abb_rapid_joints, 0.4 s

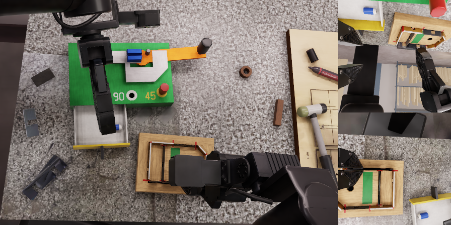R joints -34 -54 71 -136 18 56 67, 256 -103 46, -7 25 -96, 96 27 0, 1. L joints -80 18 -121 -55 66 49 -95, 298 84 103, -81 -47 -34, -29 -17 94, 33. Camera 142 55 866, 28 -9 -96, 30 -94 18
T_ROB_R: MoveAbsJ [-34.4,-53.6,70.7,-136.0,18.3,56.2,67.2], vmax, fine, tool0;
T_ROB_R: g_MoveTo 1.4;
T_ROB_L: MoveAbsJ [-80.2,18.0,-120.9,-55.2,66.2,48.6,-94.8], vmax, fine, tool0;
T_ROB_L: g_MoveTo 33.3;

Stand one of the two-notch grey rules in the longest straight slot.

T_ROB_R: MoveAbsJ [-34.1,-53.8,70.6,-135.6,18.2,55.7,66.8], vmax, fine, tool0;
T_ROB_R: g_MoveTo 0.0;
T_ROB_L: MoveAbsJ [-86.7,24.8,-116.2,-73.1,71.4,57.3,-70.5], vmax, fine, tool0;
T_ROB_L: g_MoveTo 21.4;
